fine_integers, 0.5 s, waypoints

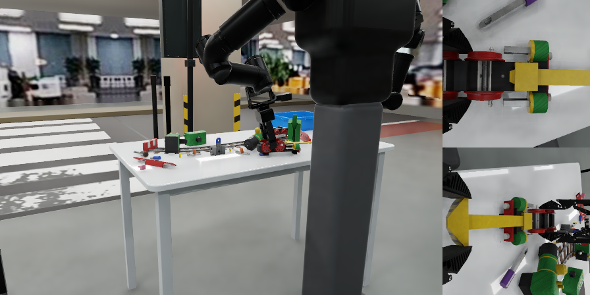R 267 -191 54, 27 82 -51, 95 -31 0, 60. L 335 20 40, -9 -25 -96, -95 30 1, 54. Camera -729 828 344, 86 -46 -23, -47 -88 0
26704,-19126,5363,-18755,-13608,-10685,5955,33532,2001,4047,17210,-23511,2240,5376

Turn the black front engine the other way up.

27633,-16416,5538,-18723,-13582,-10718,1809,33524,2015,4051,17239,-23506,2234,1234
